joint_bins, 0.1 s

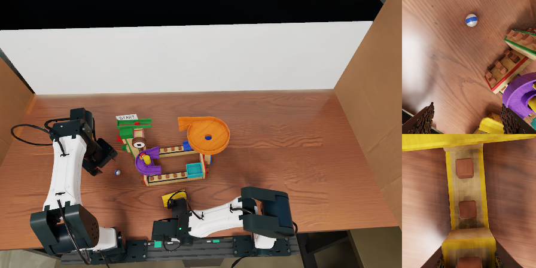R joints 87 92 47 -34 24 71, 88 31 35, 41 11 -91, 27 -96 0, 31. L joints 9 81 80 -82 5 -39, 249 280 208, 13 -6 -99, 73 -67 14, 56. Camera -150 -30 964, 56 -2 -83, -4 -100 0

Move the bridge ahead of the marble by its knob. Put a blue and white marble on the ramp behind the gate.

128 128 128 128 128 128 0 135 137 129 129 131 124 139
